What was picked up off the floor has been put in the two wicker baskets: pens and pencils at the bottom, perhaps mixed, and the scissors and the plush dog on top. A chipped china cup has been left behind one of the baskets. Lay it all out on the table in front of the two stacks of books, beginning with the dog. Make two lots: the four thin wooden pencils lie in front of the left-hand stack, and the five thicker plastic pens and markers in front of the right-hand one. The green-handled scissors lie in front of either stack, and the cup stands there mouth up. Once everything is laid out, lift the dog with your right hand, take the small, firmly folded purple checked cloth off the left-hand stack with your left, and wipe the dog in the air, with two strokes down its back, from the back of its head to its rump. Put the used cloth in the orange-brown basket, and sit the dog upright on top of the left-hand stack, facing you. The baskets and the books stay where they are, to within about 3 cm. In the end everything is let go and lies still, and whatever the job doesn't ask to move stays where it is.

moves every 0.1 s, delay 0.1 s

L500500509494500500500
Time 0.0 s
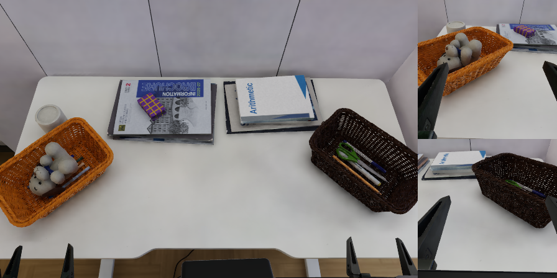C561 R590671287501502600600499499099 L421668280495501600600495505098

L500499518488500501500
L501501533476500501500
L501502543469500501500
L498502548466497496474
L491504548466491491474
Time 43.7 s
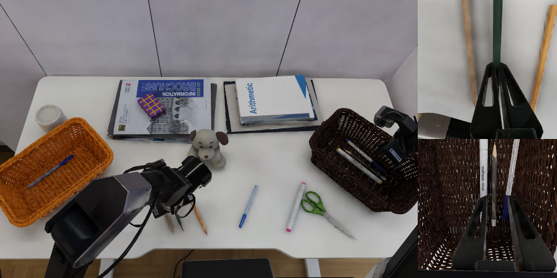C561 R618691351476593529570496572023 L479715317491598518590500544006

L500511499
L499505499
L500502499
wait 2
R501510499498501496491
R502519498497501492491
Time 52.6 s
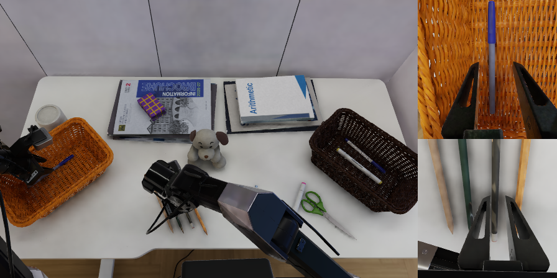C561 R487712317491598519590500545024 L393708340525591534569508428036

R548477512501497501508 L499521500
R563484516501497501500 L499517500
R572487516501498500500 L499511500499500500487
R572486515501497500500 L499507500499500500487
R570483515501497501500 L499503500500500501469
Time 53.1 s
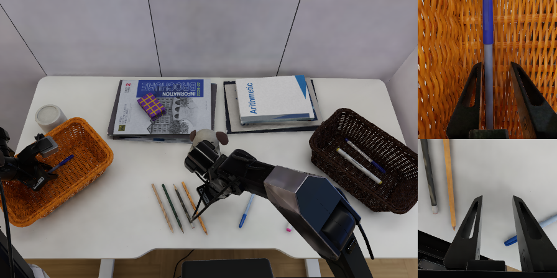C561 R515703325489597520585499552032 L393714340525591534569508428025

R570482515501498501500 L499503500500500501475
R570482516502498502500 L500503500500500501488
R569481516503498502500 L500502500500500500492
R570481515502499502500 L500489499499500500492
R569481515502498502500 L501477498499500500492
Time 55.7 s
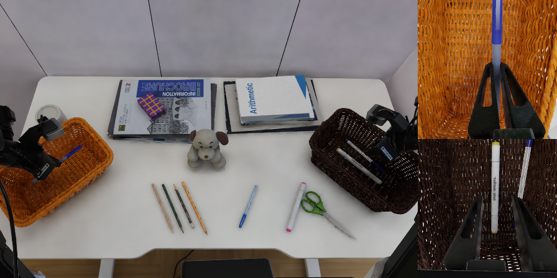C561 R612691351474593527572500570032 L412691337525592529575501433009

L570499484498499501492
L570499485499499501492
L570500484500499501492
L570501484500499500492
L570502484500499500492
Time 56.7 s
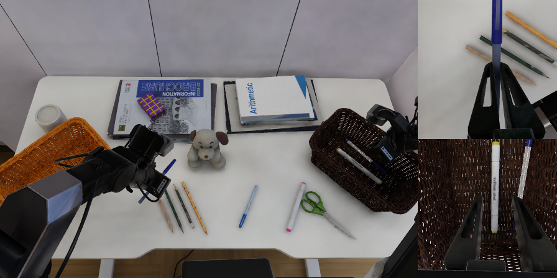C561 R612691351474593527572500570032 L482692325520593530585498448009

L570511486500498500492
L570513486500498499492
L569516487500497499492
L568518487501497499492
L567523489501498498492
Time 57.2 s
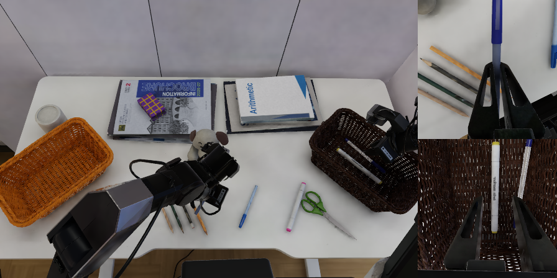C561 R612691351474593527572500570032 L511698321520593532589496455009

L566527489501498498492
L560530491501497498492
L557531491501497498492
L537531494
L520532497
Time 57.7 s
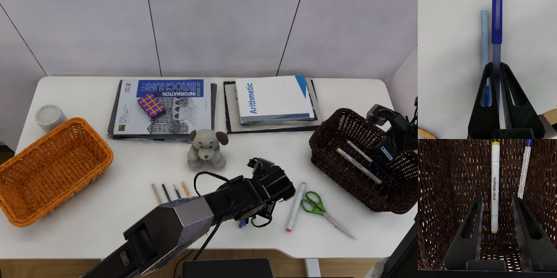C561 R612691351474593527572500570032 L538711318522591534591493459009

L505525499
L501516502
L499508501
L500503501
hold
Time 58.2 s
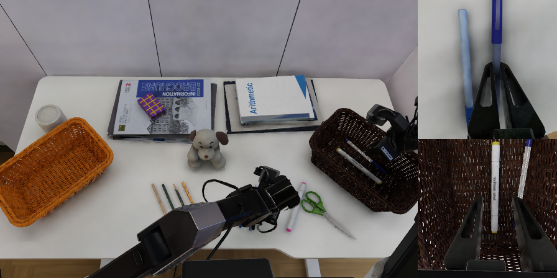C561 R612691351474593527572500570032 L540717318522592534591493459009

hold
L500502501
hold
hold
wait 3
R501511498497499497490 L499500500500500499514
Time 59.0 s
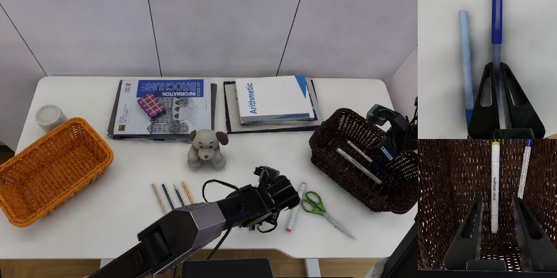C561 R612691351474593527572500570032 L540718318522591534591493459009

R503522497495499495490 L499499500500499499510
R502540495491500493495 L498488500499500500507
R500554494488500492500 L499477500
R497549495491499495500 L488472506501498500540
R496539497495499499500 L477472512501495500540
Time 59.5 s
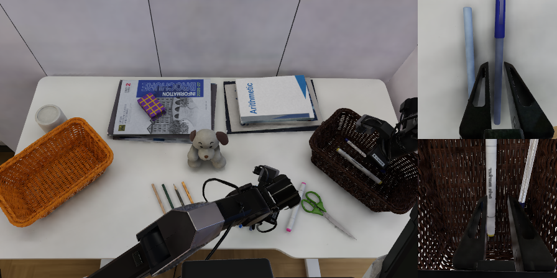C561 R614708350485598516571499570023 L538713318521592534591494460030

R497525498 L455478521501491501540
R498519499 L442485527502488502540
R498511499500500499477 L432489528502487503537
R498506498499500500477 L432488527502488502522
R498503499499499500489 L433485527502488501507
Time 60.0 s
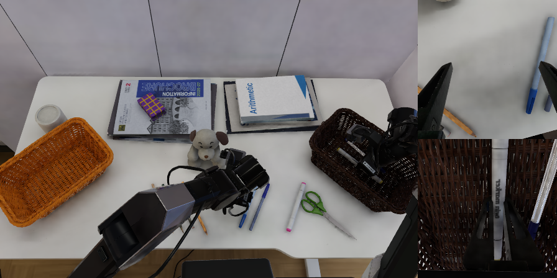C561 R614715350486598516571499570012 L512707328511591539597498476096

R498502499499500500489 L434484528502488501500
R498494499499500500489 L434483529502488501500
R498485499 L434483529502488501500
R499467500 L434482529502488500500
R500452503 L434481529502488500500
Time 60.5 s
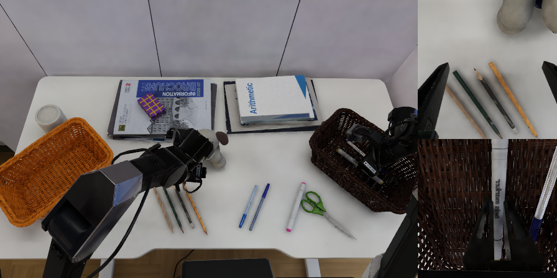C561 R614711348485598512571503570012 L480700340501591542600501496097

R500446505503500499490 L434481528502488500500
R500448504 L435482528502488500500
R500462503 L434484527502488500500
R500473503 L434485527502487500500
R499486502 L434485527502487499500
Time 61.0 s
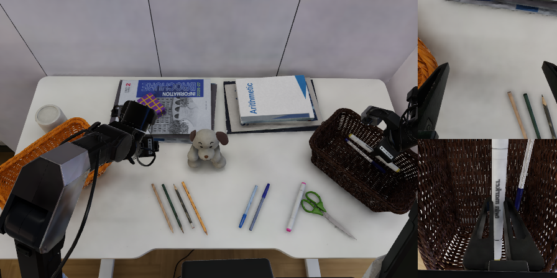C561 R614690349486598514571500570012 L448693352490589544599503516097

R499495502 L434485527502488499500
L432488526502487499500
L432491526502487500500
L432494525501487500500
L432495525502487499500
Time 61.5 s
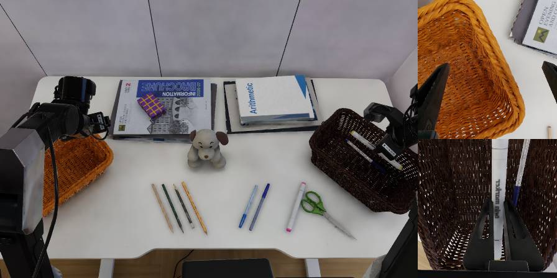C561 R614689349486598515571500570012 L416688363481588543593502536097

L436496523502487499500
L440498521502488499500
L456499516501492499500
L469499511501495500500
L485499506
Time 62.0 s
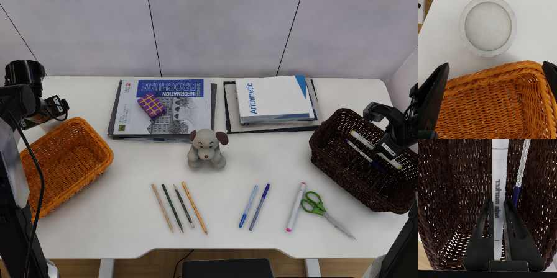C561 R614689349486598515571500570012 L390687370475588541586500552097

L496499503
L500499500
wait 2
L500498501
hold
R491498495500504500490
R482497490500509500490
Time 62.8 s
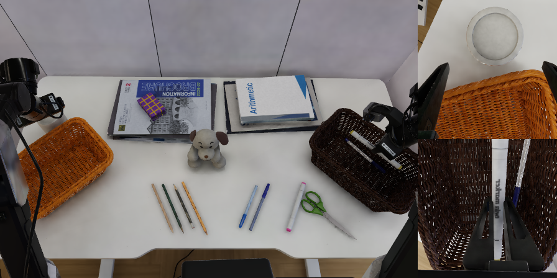C561 R613689349486598515573500568012 L390687371475587542586500551097

R464495480502515500490
R452494474503521500490
R440498467504523500490
R436502466505524501490
R434510463504524502490
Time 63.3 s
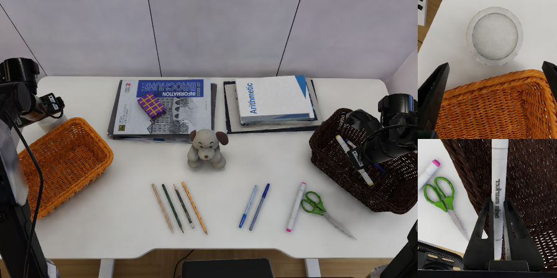C561 R591688337493597525595499531011 L390687371475587542586500551097

R436515464504525501490
R439525467501526501490
R441533470498527501490
R449542475494527501490
R455548479491526501490
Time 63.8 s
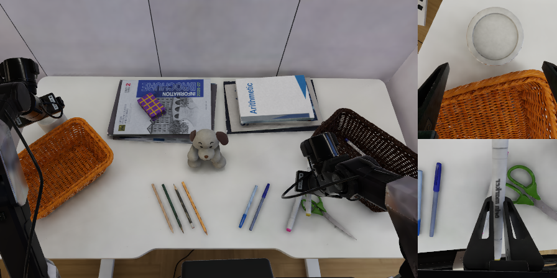C561 R561702322505597525595503470011 L390687371475587542586500551097

R472547486493516500490
R485543492495507499490
R496530495497503499490
R500520497
R501510498
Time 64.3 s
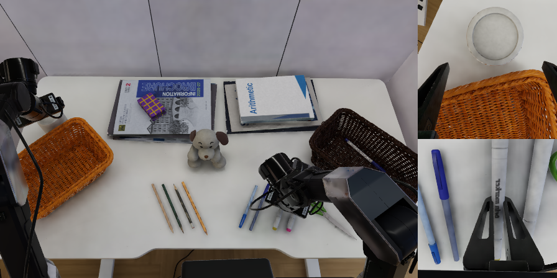C561 R555717319508598518591500460011 L390687371475587542586500551097

R501504499
hold
hold
R501500499500500500514
R501500499500500500511
R501489499500500500508
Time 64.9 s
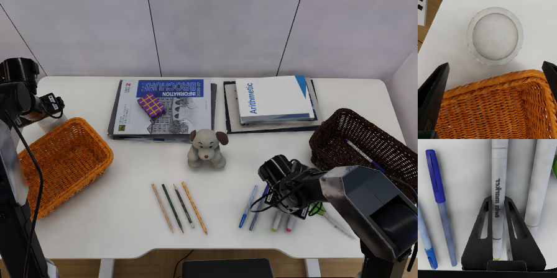C561 R556717318508598518591500460022 L390687371475587542586500551097

R501479500
R510463508502493499540
R520454515503486499540
R535451522504482499529
R544453527504478499510
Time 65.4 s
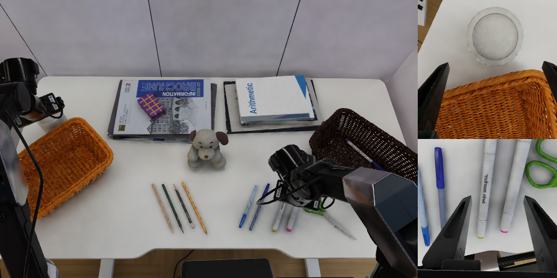C561 R563702322508598520598497480062 L390687371475587542586500551097

R552461530505477499500
R555467533505477500500
R559476533505478501500
R561481535506479502500
R563493535505478502500
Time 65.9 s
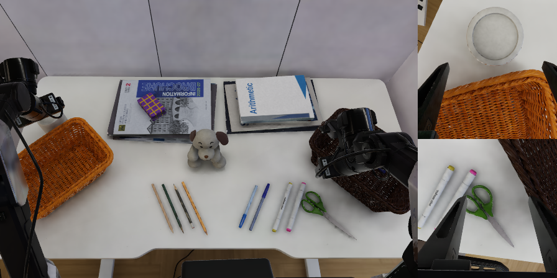C561 R587687338495596529596496529064 L390687371475587542586500551097

R563500536504478502500
R558508531503481502500
R552512528503483503500
R537510519502489503500
R527508514502494502500
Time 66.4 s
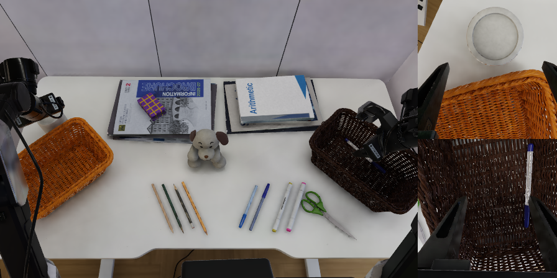C561 R611691354479593530578497562064 L390687371475587542586500551097

R513503506501497501500
R506500503
R502499500
R502498500
R502498500
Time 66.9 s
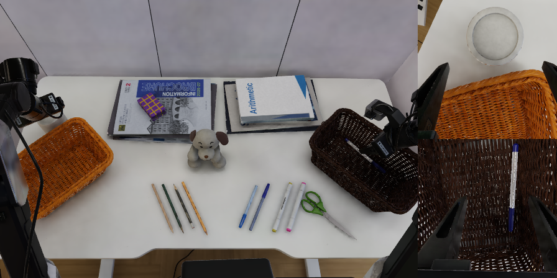C561 R613692355478593530577497564064 L390687371475587542586500551097

R502498499
R501499499
hold
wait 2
R501510498499500498507
R502519497498500497507
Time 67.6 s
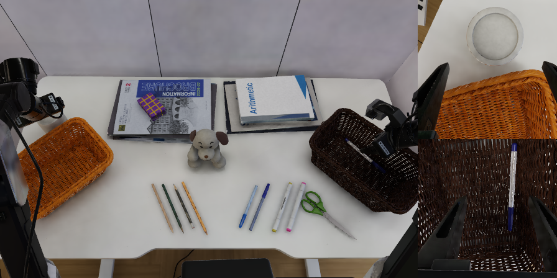C561 R613692355479593531577497563067 L390687371475587542586500551097

R503534495497500496500
R503543494496499495500
R500540494496499497500
R498530497
R498515500
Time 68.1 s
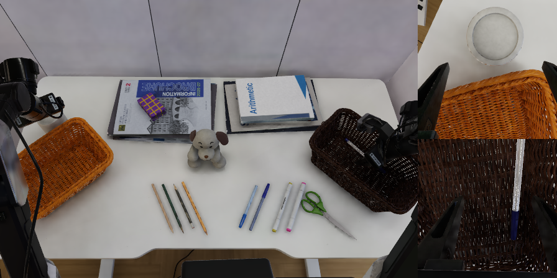C561 R615707353484595527577495563071 L390687371475587542586500551097

R498505500
hold
hold
hold
hold
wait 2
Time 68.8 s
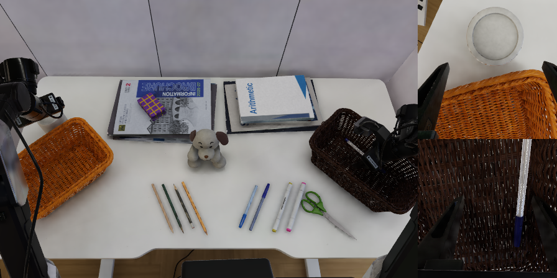C561 R615709353484595527577495564071 L390687371475587542586500551097

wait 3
R501507501
R501514501
R500517500
R500518498
R500511499499500501480
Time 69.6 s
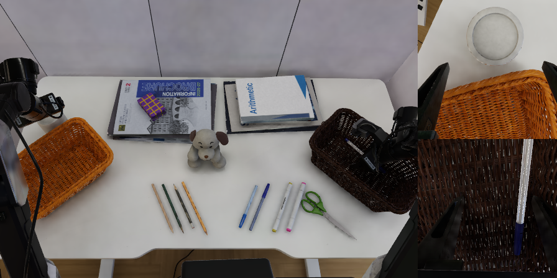C561 R615713354485595528577494564071 L390687371475587542586500551097

R500506499499501501480
R501503500500501500468
R501503500500500500478
R501503499499500500460
R501503499499500500468
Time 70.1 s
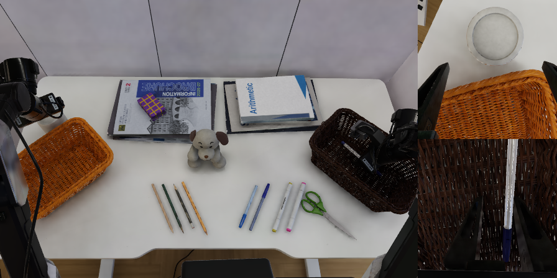C561 R615714354485595527577494564013 L390687371475587542586500551097

R501502499500500500483
R501502499500500500493
R500493499499500500493
R499484499499500500493
R499466500
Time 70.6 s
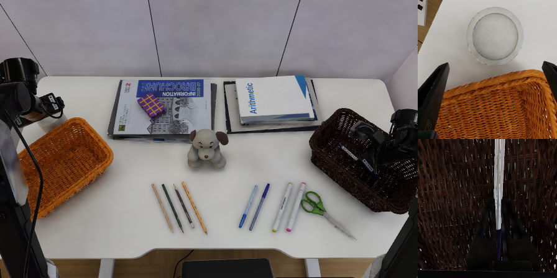C561 R615713352484596524577497564008 L390687371475587542586500551097

R500451502
R501443505503500500493
R501445504
R501459504
R500471503502500500493
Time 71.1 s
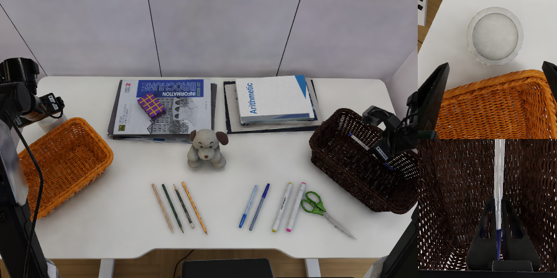C561 R615693353484596525577496564008 L390687371475587542586500551097

R500484502
R500492501
R500497501
R499497500
R499497500
R500497500
R500498500
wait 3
R491498496500504501493
R482498492500507501493
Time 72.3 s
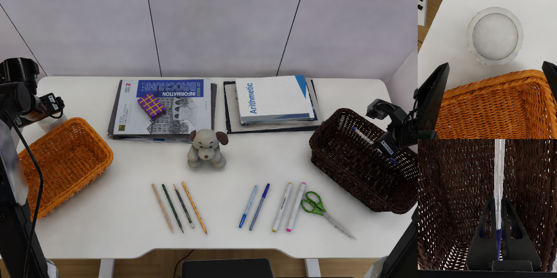C561 R614689353484595526579497561008 L390687371475587542586500551097

R465498484500512500493
R454498478500517500493
R442499472501520501493
R438500470501522501493
R435504468501521500493
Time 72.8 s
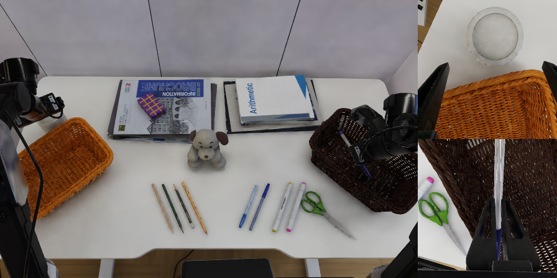C561 R593688342492595531596498528008 L390687371475587542586500551097

R435505469502521500493
R435511469501521500493
R436517470501520500493
R440528471499519500493
R444536472497518500493
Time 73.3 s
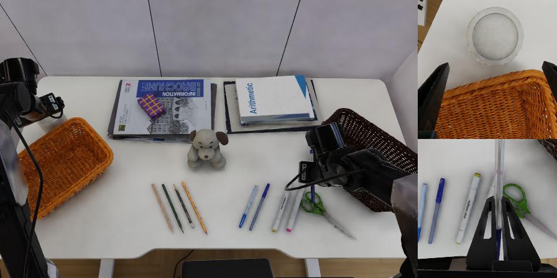C561 R564693328506593535598501482008 L390687371475587542586500551097

R452544475495517500493
R456547477495515500493
R473544484497509499493
R486539491498502498493
R498528495
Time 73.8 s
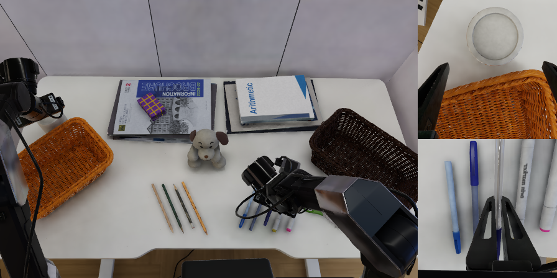C561 R548712319512595529591501460008 L390687371475587542586500551097

R500519497
R502510498
R501505498
R501502499
R501502499
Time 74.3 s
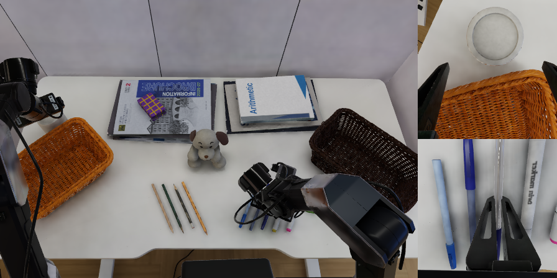C561 R547717319512595528591500460008 L390687371475587542586500551097

R501502499
R501501499
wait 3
R500500499500500500514 L498508503
R500500500500500500511 L497515506
R500489500500500500507 L495529511
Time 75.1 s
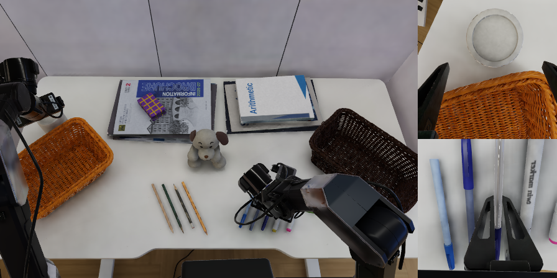C561 R548717318513595528592499460018 L389689373474587543586500552097

R500479500 L494539514500500500500
R510462501501493503540 L493539513
R519451502501487505540 L494534511
R535446501504483505540 L495524510
R543447500507479504540 L496519509
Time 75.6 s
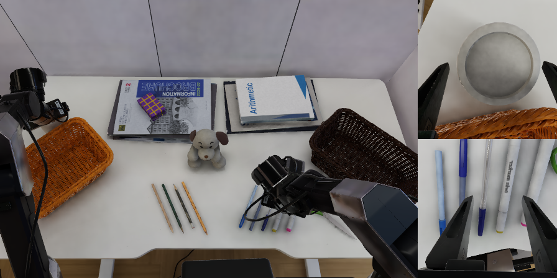C561 R554701318505596529598501479063 L386703378474587542586500552097

R549447498510478503534 L497509506501500500478
R550448497511478502518 L498503503501500500478
R546454498512481500505 L500500501500500500466
R541459498512485499500 L500499501500500500477
R529469500510490499500 L500487501500500500479
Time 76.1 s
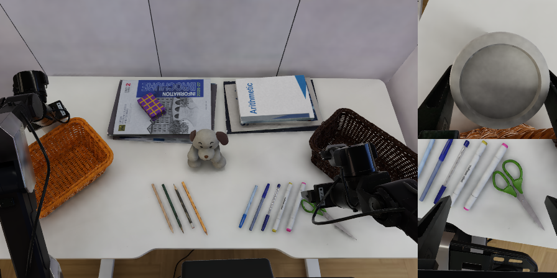C561 R575679317488590542597502523097 L385706379475587542586500552076

R522478500508495499500 L500475501500500500479
R511488500504498499500 L500468502502500500479
R505495500 L499464505504500501490
R502497501 L499475504
R501498501 L499485504
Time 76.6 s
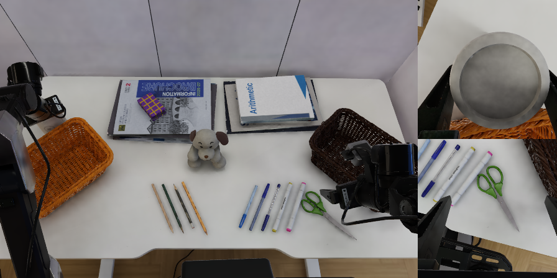C561 R580674317487587547596500528097 L385697379475588541586500552076

R501498501 L500492502
R501498501 L500494501
L500494502
L500494502
L500494502
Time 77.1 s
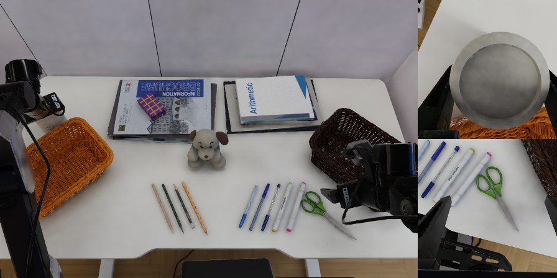C561 R580674318487587548596500527097 L385697379475588541586500552076

L500495501
L500497501
hold
hold
hold
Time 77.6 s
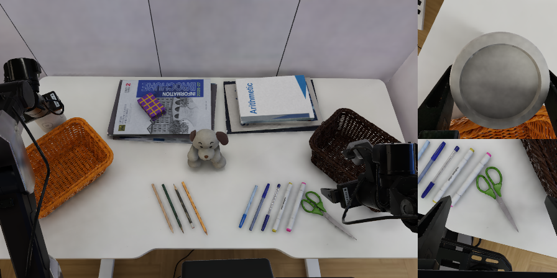C561 R580674318487587548596499527097 L385695379475587542586500552076

R493498501501493501500 L502490504502500499490
R485497503502486503500 L503480507504501497490
R474495506505478505500 L513464507509502493490
R467494508506472506500 L520454505512502490490
R463493510508469506500 L536453493513502486490
R462493510509469507500 L550458482513502483490
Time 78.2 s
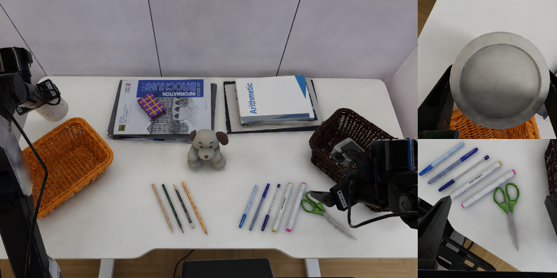C561 R568671319461581544577503564097 L392679382487581557585480549076

R462494510510469507500 L562473470510504481490
R462494510511470508500 L564485465507504481490
R461494509511470509500 L562495461505503482490
R461494509512470509500 L562499460505503483490
R461494510513471509500 L562500458505504483490
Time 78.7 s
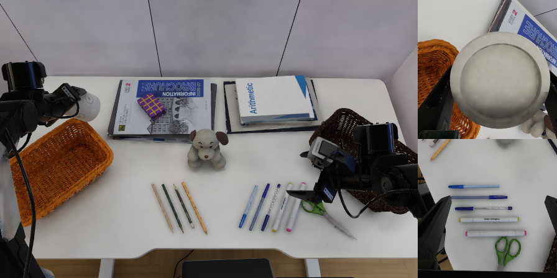C561 R549666323429564528532495595097 L422670368513571569574447540076

R461494509513472510500 L561502458505504483490
R460494509514472511500 L561503458504504483490
R460495509514472512500 L562503458504504483490
R461495509514474512500 L562501458504504482490
R462496509514476513500 L562500458505505482490
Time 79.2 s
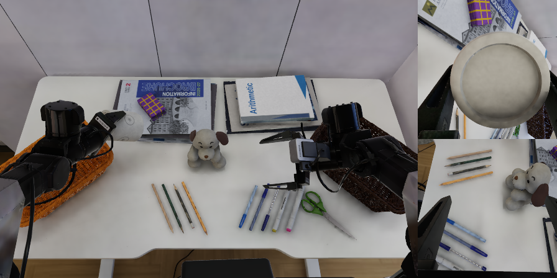C561 R530662326410543502488471595097 L452670351536556575555423532076

R470497506511482511500 L561500459505505483490
R478499504507487507500 L561500459505505483490
R488500502504493503500 L562498459505505482490
R494499500 L563497458504505481490
R498500498 L559497462503506483490
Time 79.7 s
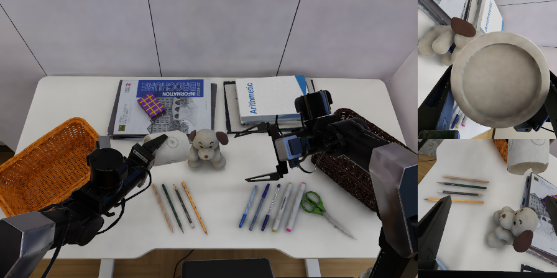C561 R521661328406533488475458587097 L484666333555530578525405519076

R498500498 L554499466503506485490
R498500498 L539500476502504489490
R498500498 L527501482501503492490
L513502491500501496490
L505502496
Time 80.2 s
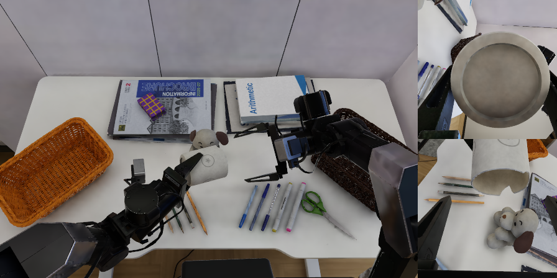C561 R521661328406533488474458587097 L499665325562518576511402514076

L501502499
hold
hold
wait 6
R489504499
R478507499
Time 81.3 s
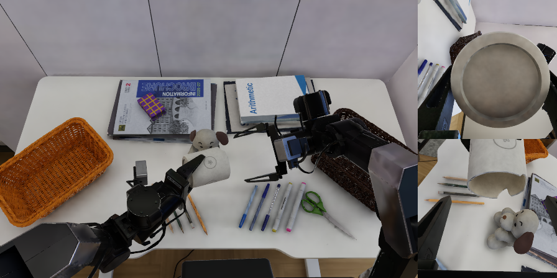C561 R518661328406532488475458587097 L499665324562519576511402515076

R466512495
R461515494500499501500
R466514494
R474514495
R487509498500500499477
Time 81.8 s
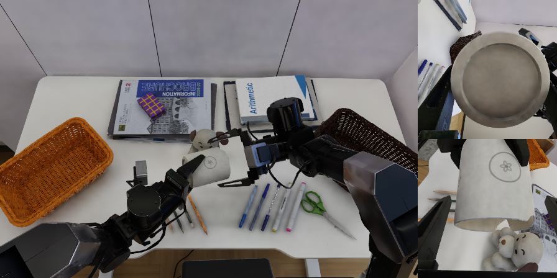C561 R504665326406531488475457587097 L499665324562519576511402515076

R495505499500500500477
R500502501499500500468
R500501501500500500478
R501501501500500499479
R501502501499501499479
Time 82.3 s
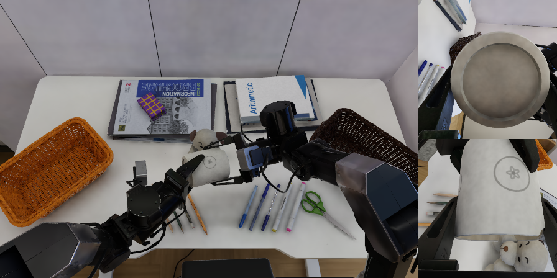C561 R503666325406531487474457587077 L499665325562518577511402515076

hold
hold
hold
hold
L500501500501500501514
L500500500501500500512
